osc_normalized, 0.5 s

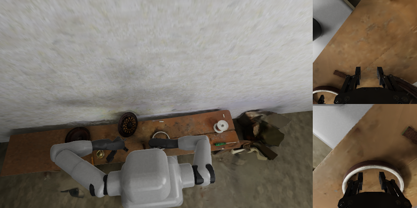R 214 -35 53, 5 -3 -100, 68 74 1, 33. L 222 222 122, 0 -1 -100, 73 68 -1, 33. Camera 43 -36 1393, 39 -3 -92, -10 -100 -1

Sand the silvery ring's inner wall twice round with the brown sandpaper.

[0.110, 0.336, -0.008, -0.027, -0.048, 0.568, 0.07, -0.004, -0.002, 0.001, 0.000, 0.000, -0.001, 0.08]
